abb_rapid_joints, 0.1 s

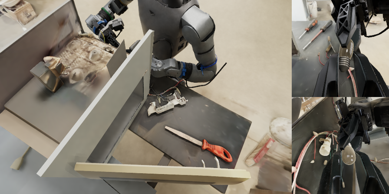R joints -6 -40 10 8 15 -83 74, 143 -88 80, -7 97 -23, 38 24 89, 16. L joints 5 29 -34 -41 -9 23 -35, 142 -68 74, 19 -97 -13, -98 -20 2, 17. Camera 392 333 581, -31 -33 -89, -74 68 1
T_ROB_R: MoveAbsJ [-6.3,-39.9,9.8,8.2,14.6,-82.6,73.7], vmax, fine, tool0;
T_ROB_R: g_MoveTo 15.7;
T_ROB_L: MoveAbsJ [4.6,29.3,-33.9,-41.1,-9.4,22.6,-34.9], vmax, fine, tool0;
T_ROB_L: g_MoveTo 17.2;

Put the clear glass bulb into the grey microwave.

T_ROB_R: g_MoveTo 3.8;
T_ROB_L: MoveAbsJ [4.6,29.3,-33.9,-41.1,-9.4,22.5,-34.9], vmax, fine, tool0;
T_ROB_L: g_MoveTo 9.3;
